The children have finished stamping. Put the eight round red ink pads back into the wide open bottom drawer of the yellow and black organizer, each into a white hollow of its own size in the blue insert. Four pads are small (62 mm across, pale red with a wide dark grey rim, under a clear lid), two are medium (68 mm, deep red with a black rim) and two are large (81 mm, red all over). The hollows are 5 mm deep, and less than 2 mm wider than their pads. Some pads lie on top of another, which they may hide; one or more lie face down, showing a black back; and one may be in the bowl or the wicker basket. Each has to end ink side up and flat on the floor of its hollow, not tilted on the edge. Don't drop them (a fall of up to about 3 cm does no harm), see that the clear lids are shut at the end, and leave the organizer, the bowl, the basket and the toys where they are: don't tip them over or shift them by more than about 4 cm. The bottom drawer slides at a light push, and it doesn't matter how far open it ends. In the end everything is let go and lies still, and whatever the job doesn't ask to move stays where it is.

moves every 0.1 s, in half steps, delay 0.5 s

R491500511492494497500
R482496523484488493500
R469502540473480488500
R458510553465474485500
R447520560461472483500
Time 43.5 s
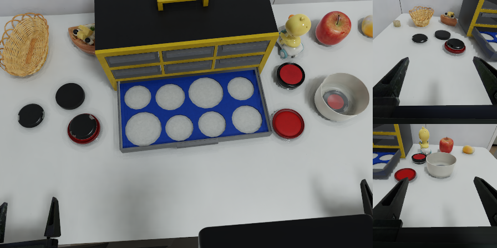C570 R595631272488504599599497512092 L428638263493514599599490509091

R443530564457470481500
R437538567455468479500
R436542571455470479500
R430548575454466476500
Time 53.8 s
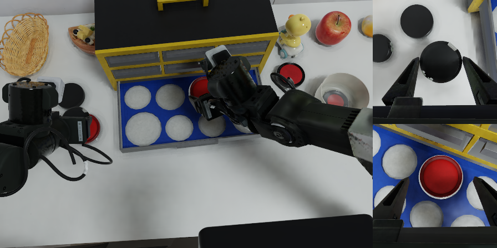C570 R514645324466572561588502547090 L441646307502582557600501496061

R424472450508534577491 L530476506461464435490
R424474446504528581494 L528476504459462437490
R430480449498524580500 L528474502457462439490
R430488451494520580500 L528476502455462438490
R431492453492518582500 L528476504452462440490
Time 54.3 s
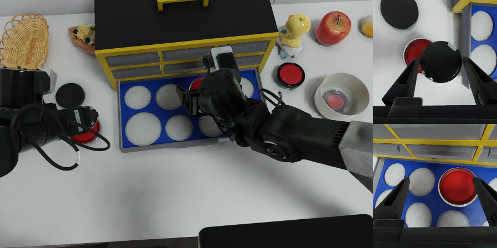C570 R504636323461551577591535523086 L449641306525586543593466514061

R433498453490516581500 L528478502450464442490
R435508459491510564500 L528476504446468444490
R436514465492504548500 L526474504444468446490
R459516479494502524500 L525478508455476456490
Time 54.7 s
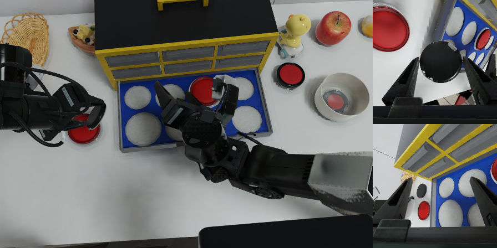C570 R492626314456523587555583506081 L457635306556578527560439552061

R481518491 L528480504466484467490
R494510500 L518490503481492483490
R498504502 L504500502
L500502500
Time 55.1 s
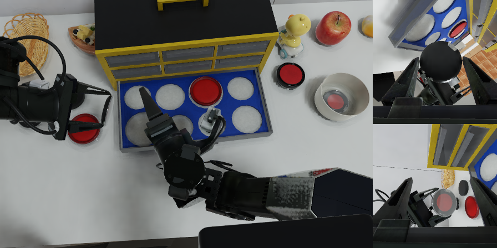C570 R481623307457506590508600497081 L464629306579558517518450585061

hold
hold
hold
hold
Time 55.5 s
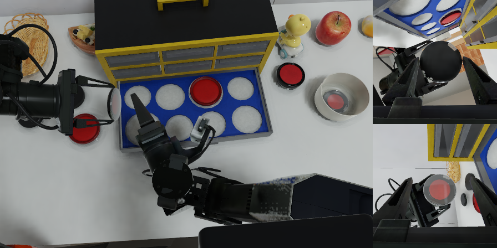C570 R479625306457506590505600496081 L467626307586549516505462592061

hold
hold
R480502502
R458502505
R450506502
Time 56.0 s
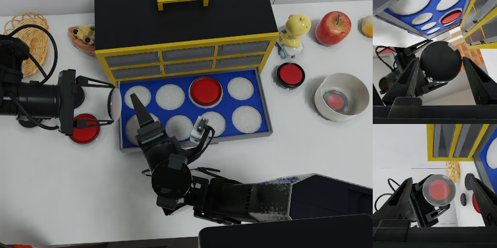C570 R478625306457506590506600496081 L467627307586549515505462592061

R454512499
R468514498500498498493
R480512498500498498493
R490510497500500498482
R494504498500500500485
R496502496500498500493
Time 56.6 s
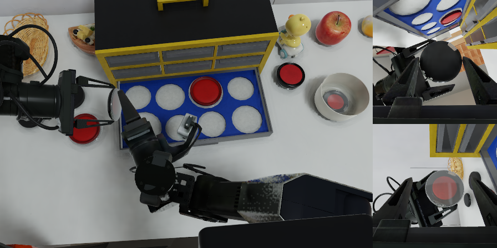C570 R471624307458506590505600496081 L467627307586549515505462592061

hold
hold
hold
R498500498500500500485
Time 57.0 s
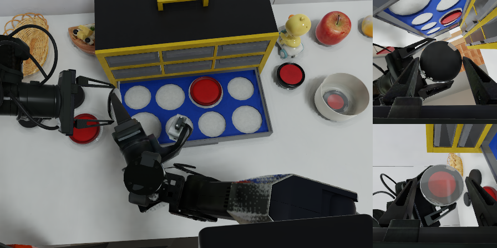C570 R469626307458506590505600496061 L467627307586549515505462592061

R498500498500500500485
R498500498500498500487
R498500498500498500487
R500500498500500500487
hold
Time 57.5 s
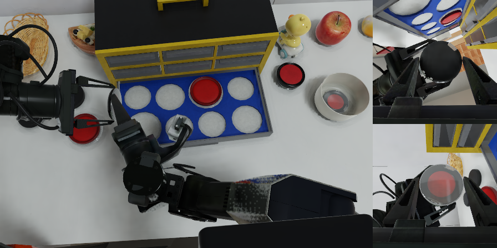C570 R469626307458506590505600496060 L467627307586549515505462592061

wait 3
L500498500500500500518
L500500500500500500518
L500500500500500500513
R502500506
R504500506
R504500506
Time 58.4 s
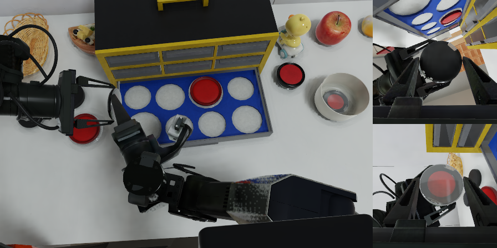C570 R469626307458506590505600496060 L467627307586549515505462592064

R502500504
R504500504 L494500500
R506500502 L488500501
R512500501 L474502502
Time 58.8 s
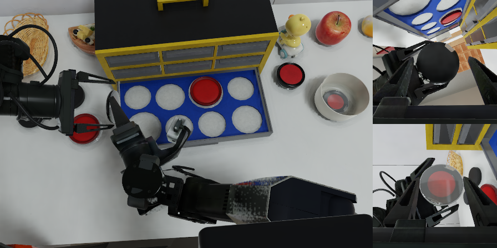C570 R468626306457506590505600496060 L467627307586549515505462592077

R518500499 L460504505
R520504504506494478490 L453516510511502515500
R519500509513488459490 L453526514526510528500
R515502515519482439490 L456530521541520545500
R511508519522476427490 L456536527548524556500
R509512519524472424490 L457530533552528560505
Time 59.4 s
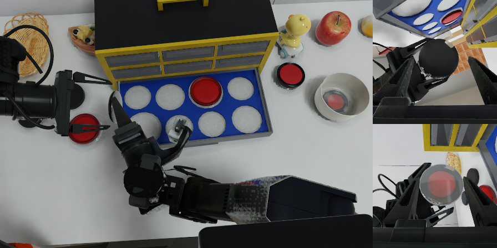C570 R470628306458507590507600495060 L463627306586549514507461592077

R511514519524470424490 L457526535551528562505
R513518515524468426490 L459524537549528562506
R515518513524464428490 L457526537545530564500
R517518511523460430490 L457528539543528567500
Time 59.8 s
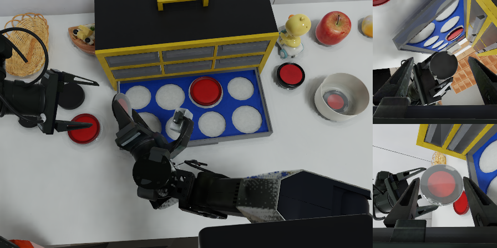C570 R471632308448518584554583515060 L452635311568571521537443573078

R519518511523458432490 L457528539541526569500
R519518515518464447490 L459526533539524569500
R515520517513472461490 L458524529537520569500
R511518517507488481490 L469524518528514556500
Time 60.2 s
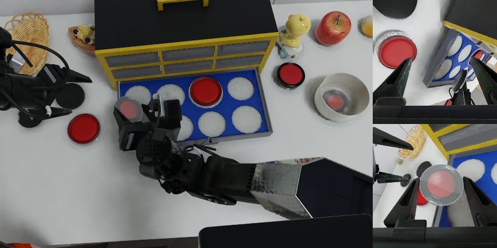C570 R473639310442537573581536546060 L442641320536585538576450541084

R507516515500498494490 L479526506521510544500
R503510508 L492524499510506523500
R502504504 L500520496
L500510498
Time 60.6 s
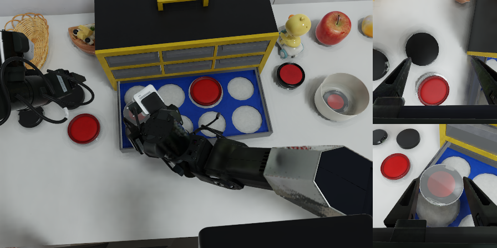C570 R476644311441550564574502567060 L433645327504583556597483519085

hold
hold
hold
hold
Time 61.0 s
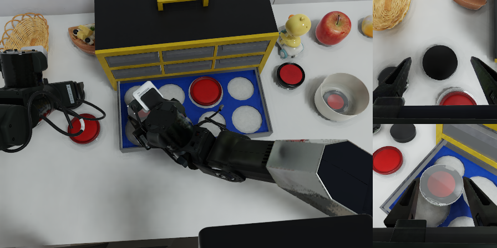C570 R477645313441550563574500568060 L430649328492577564599499514085

hold
hold
hold
R493504519 L500524502
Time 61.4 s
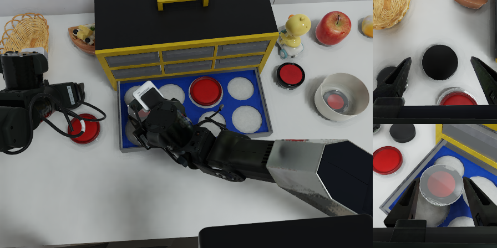C570 R477645313441550563573500568060 L430650328491577564599500514085

R485508539 L502548504
R482518555 L500560500
R482528559 L500556496
R487536545 L500534498496500500496
R491538533 L498520498
R497532516 L498508500500500500483
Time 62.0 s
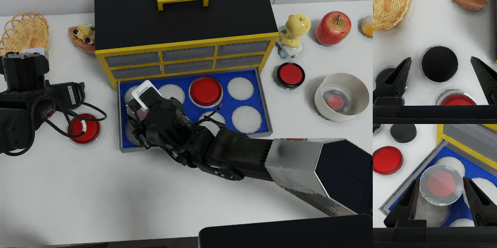C570 R475645315440550563573500569060 L430653329491575565599500514085

R500524506 L498502500500500500485
R500514502 L498502498500500500471
R500510502 L500502500500500500477
R500506500500502500514 L500488500498500500479
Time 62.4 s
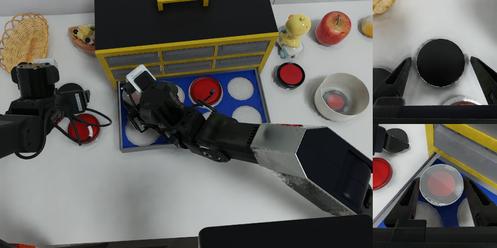C570 R472649324441551563573500568060 L430660328491577563599500514082

R500506500 L498476500498500500479
R500500500500500500508 L500448500500500500479
L500422504
R500482500 L499438508
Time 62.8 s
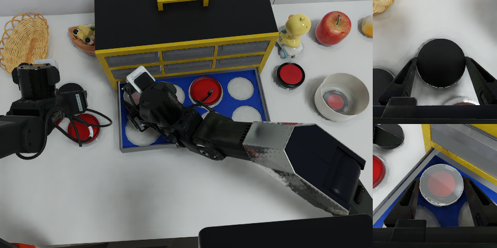C570 R472652325441550563573500568060 L430660328491576564599500514067

R500466500 L502470506
R507448488 L500496500
R512436477
R509446483
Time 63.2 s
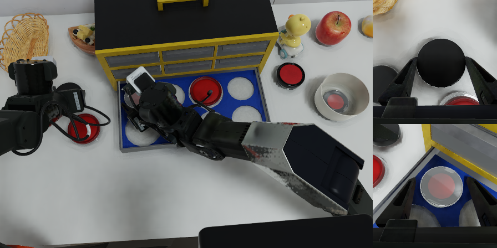C570 R472652325441551563573500568072 L430654327491578561599500514067

R503466488
R502488494
R502496496
R500498496
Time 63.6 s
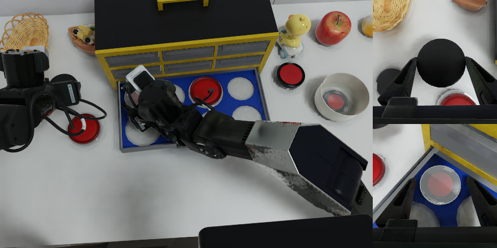C570 R473647323442552563573499568072 L430649329491576564599500514067

hold
hold
hold
hold
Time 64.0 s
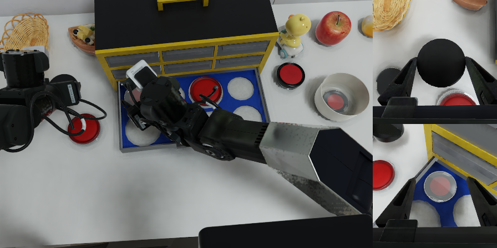C570 R474643322441550563573500568072 L430649328491577564599500514067

hold
R496484496495510518500 L516494495496494480490
R493468489489520535500 L531490488489490461490
R492462479484528553500 L546486481482484442490
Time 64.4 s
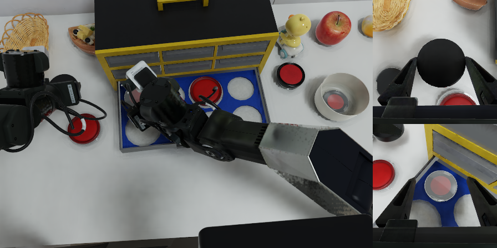C570 R474643322441550563573500568072 L430650328491577564599500514067

R490454473479532567500 L554486476477478430490
R497458466477530570507 L552482470471474430490
R501460464476526572507 L551480468465474431490
R507460462474524574511 L549472468461474431490
R513462463474522574507 L547466467459472433490
R515462461474518574500 L543458467457470437490
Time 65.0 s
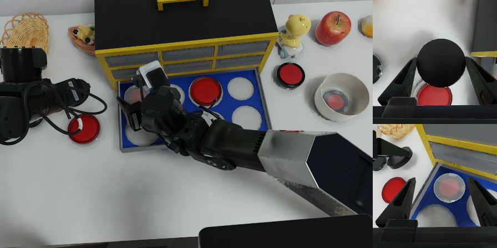C570 R473638320440539570580536548072 L441649324517583553589464527067

R517464459472514576500 L543452467455472438490
R509470467477510560500 L540444471452474440490
R500476474485506545500 L538438473450476442490
R497484486492502525500 L534446478457482453490
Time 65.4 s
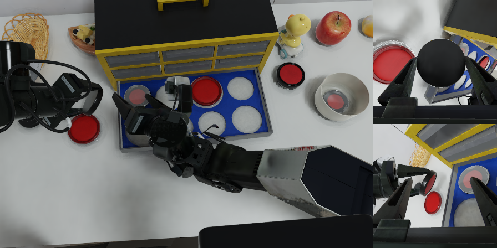C570 R474631313440518578549585519084 L453642315554577535549438561067

R498496494499500508500 L531456484469486466490
L519476493483494483490
L506490496
L502496500
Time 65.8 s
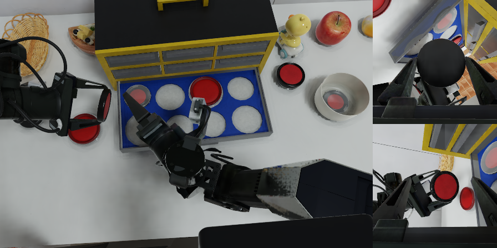C570 R476626308441506581515599503084 L462632309576560524514449585067

hold
L502496500
L502496500
hold
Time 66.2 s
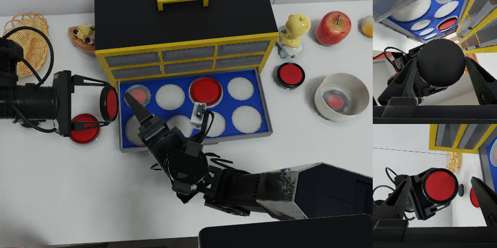C570 R476625307441505580511599502084 L465627307583552521501461592067

hold
hold
R476502502
R452502504
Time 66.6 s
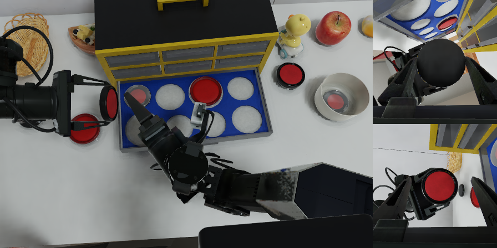C570 R476625307441504580510599502084 L465627307583551521501461592067

R446506502
R452516500
R468518500
R478514500
R488510499498498498483
R494504500500498498483
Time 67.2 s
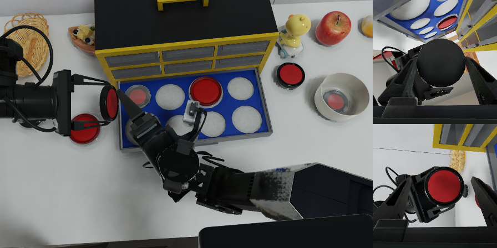C570 R470623307441503581509600503084 L465627307583551521501461592067

R498502500500500498490
hold
hold
hold
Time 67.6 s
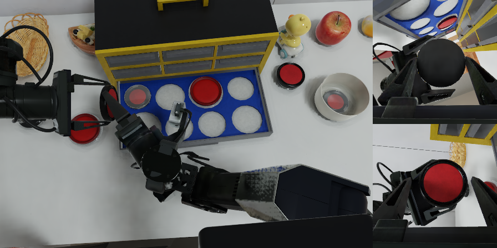C570 R466625308441504581510599502073 L465627307583551521501461592067

R496500500500498500485
R498500500500500500485
R498500500500500500486
R498500500500500500486
R498500500500500500486
